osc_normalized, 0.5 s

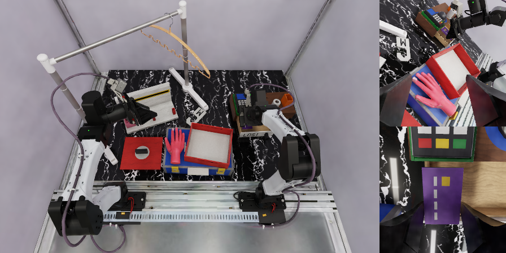R 355 -270 76, 49 2 -87, 9 -100 2, 50. L 274 168 300, 53 -84 -13, -68 -51 53, 78. Camera -171 12 947, 50 0 -86, 0 -100 0

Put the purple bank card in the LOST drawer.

[0.002, 0.002, 0.002, 0.000, -0.004, 0.001, 0.14, 0.000, 0.000, 0.000, 0.000, 0.000, 0.000, -0.81]
